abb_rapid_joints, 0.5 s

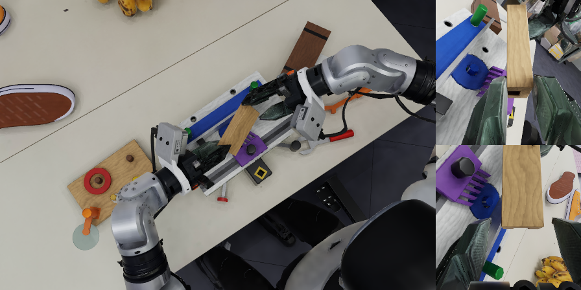R joints -63 -76 46 -13 16 -17 45, 299 -61 165, 31 75 -58, 52 38 76, 55. L joints -52 45 -13 4 -65 71 -50, 282 25 152, 2 -96 -27, -75 -19 63, 20. Camera 164 128 771, 20 -15 -97, -59 -81 1
T_ROB_R: MoveAbsJ [-62.7,-76.5,46.5,-12.8,15.7,-16.9,45.2], vmax, fine, tool0;
T_ROB_R: g_MoveTo 54.6;
T_ROB_L: MoveAbsJ [-52.3,45.4,-13.2,4.0,-65.3,70.7,-50.3], vmax, fine, tool0;
T_ROB_L: g_MoveTo 19.7;

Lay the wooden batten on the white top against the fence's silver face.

T_ROB_R: MoveAbsJ [-62.7,-72.8,47.8,-12.2,12.7,-15.5,43.4], vmax, fine, tool0;
T_ROB_R: g_MoveTo 55.6;
T_ROB_L: g_MoveTo 0.0;
